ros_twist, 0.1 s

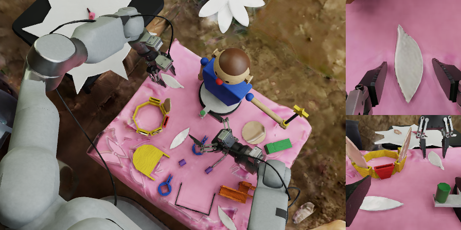R 435 116 83, 1 97 -26, 100 -1 0, 100. L 514 311 11, 3 -50 -87, -100 -7 0, 56. Camera 158 -1 1275, 20 16 -97, 64 -77 0

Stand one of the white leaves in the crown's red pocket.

right_twist: {linear: {x: 0.000, y: 0.000, z: 0.000}, angular: {x: 0.00, y: 0.00, z: 0.00}}
right_gripper: {position: 0.100}
left_twist: {linear: {x: 0.006, y: 0.000, z: -0.007}, angular: {x: -0.02, y: -0.02, z: -0.02}}
left_gripper: {position: 0.057}
